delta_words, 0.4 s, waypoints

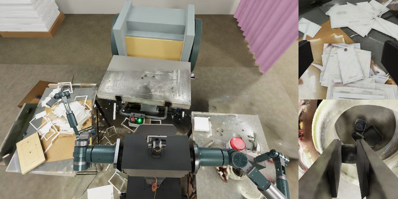R 642 1237 194, -35 93 -14, 91 31 -26, 14. L -844 1139 728, -57 75 35, 52 0 85, 73. Camera 1320, -1 84 54, 100 1 0

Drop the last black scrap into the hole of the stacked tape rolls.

R right 0 tipaway 0 open 26 L right 0 tipleft 1 open 1
